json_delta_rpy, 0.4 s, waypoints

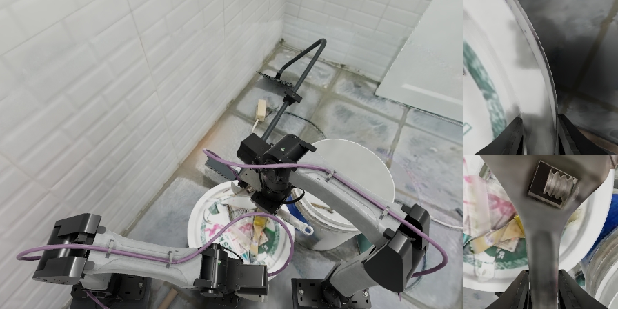R 184 -120 392, 1 -1 -100, 80 -60 2, 21. L 9 -30 288, 10 -18 -98, -98 15 -13, 24. Camera -108 -19 1077, 55 1 -84, 4 -100 2

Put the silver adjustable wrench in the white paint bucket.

{"right": {"position": {"x": 72.8, "y": -145.5, "z": 6.3}, "rotation": {"roll": -0.7, "pitch": -0.4, "yaw": 15.8}, "grip": 0.00}, "left": {"rotation": {"roll": 0.1, "pitch": 0.0, "yaw": 0.0}, "grip": 0.00}}
